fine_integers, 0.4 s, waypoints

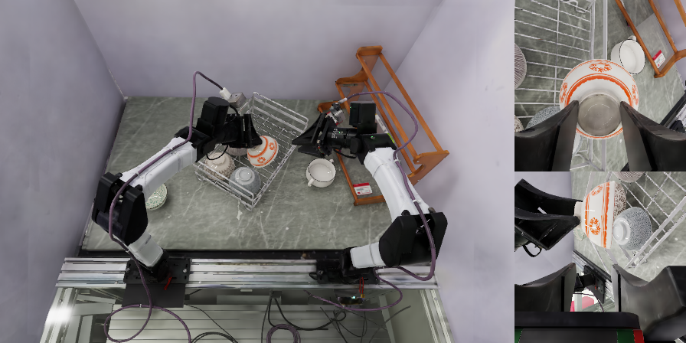R 325 -131 271, 45 76 -47, 3 -54 -84, 41. L 368 10 232, 55 -68 -48, -45 -73 52, 46. Camera -189 29 957, 52 -4 -86, 0 -100 4
32544,-13122,27100,-20839,2492,-5166,4064,36762,972,23216,22071,-2813,9483,4630

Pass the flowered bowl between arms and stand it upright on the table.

30213,-9716,33401,-17847,2523,-4591,5002,34615,1892,27090,19041,-344,9010,8
